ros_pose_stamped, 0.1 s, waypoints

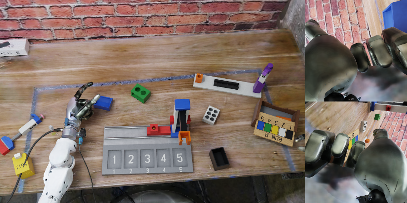R 372 -514 155, 29 95 -14, -73 31 60, 35, tips -1 -139 246, 0 -183 248, 12 -136 156, 36 -137 149, 50 -146 133. L 659 201 135, 44 -88 19, 83 31 -47, 96, tips -54 119 230, -55 231 225, -16 150 130, 6 152 125, 21 164 111. Camera 27 31 1134, 50 -4 -87, -8 -100 0
right_pose: {position: {x: 0.3716, y: -0.5136, z: 0.1554}, orientation: {x: -0.231, y: 0.719, z: 0.540, w: 0.372}}
right_gripper: {position: 0.0353}
right_thumb: {thumb_x: -0.0012, thumb_y: -0.1386, thumb_z: 0.2462}
right_index: {index_x: -0.0002, index_y: -0.1832, index_z: 0.2479}
right_middle: {middle_x: 0.0121, middle_y: -0.1361, middle_z: 0.1558}
right_ring: {ring_x: 0.0361, ring_y: -0.1370, ring_z: 0.1494}
right_little: {little_x: 0.0499, little_y: -0.1459, little_z: 0.1328}
left_pose: {position: {x: 0.6588, y: 0.2013, z: 0.1352}, orientation: {x: 0.191, y: 0.609, z: -0.555, w: 0.534}}
left_gripper: {position: 0.0960}
left_thumb: {thumb_x: -0.0537, thumb_y: 0.1192, thumb_z: 0.2297}
left_index: {index_x: -0.0550, index_y: 0.2311, index_z: 0.2246}
left_middle: {middle_x: -0.0159, middle_y: 0.1500, middle_z: 0.1304}
left_ring: {ring_x: 0.0058, ring_y: 0.1521, ring_z: 0.1248}
left_little: {little_x: 0.0208, little_y: 0.1638, little_z: 0.1113}

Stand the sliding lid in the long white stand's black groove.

right_pose: {position: {x: 0.3557, y: -0.5169, z: 0.1344}, orientation: {x: -0.064, y: 0.701, z: 0.575, w: 0.417}}
right_gripper: {position: 0.0363}
